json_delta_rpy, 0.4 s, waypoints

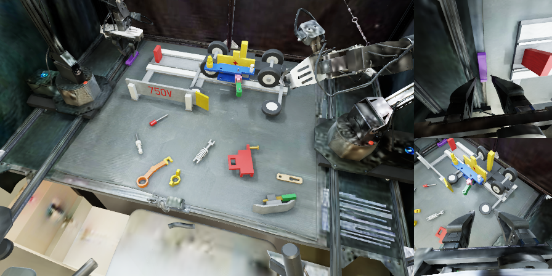R 55 -242 208, 50 50 -71, 70 -71 0, 47. L 252 392 40, 0 -1 -100, -5 -100 1, 35. Camera -563 -161 708, 57 15 -81, 25 -97 -1

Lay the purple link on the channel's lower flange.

{"right": {"position": {"x": -0.1, "y": 0.3, "z": 0.6}, "rotation": {"roll": 0.4, "pitch": 0.3, "yaw": -0.1}, "grip": 0.81}, "left": {"position": {"x": -10.9, "y": 2.4, "z": -32.8}, "rotation": {"roll": 0.4, "pitch": 3.4, "yaw": 1.1}, "grip": 0.57}}
